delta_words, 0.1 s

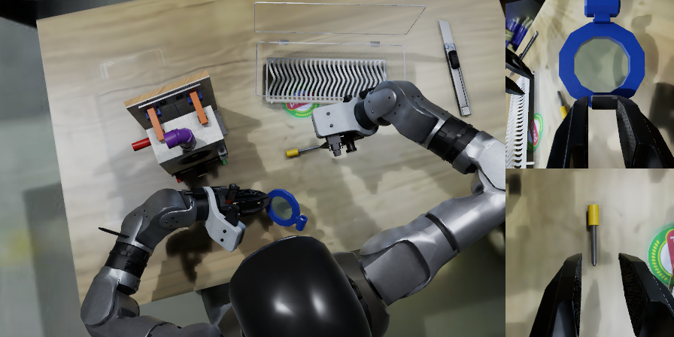R 125 864 202, -54 83 -14, -24 1 97, 25. L 17 870 85, 89 43 12, -24 69 -69, 18. Camera 931, 0 99 17, 100 0 0

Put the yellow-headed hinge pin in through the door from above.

R right 0 tipaway 0 open 1 L left 15 up 10 away 2 tipaway 8 ccw 4 tipright 7 close 18
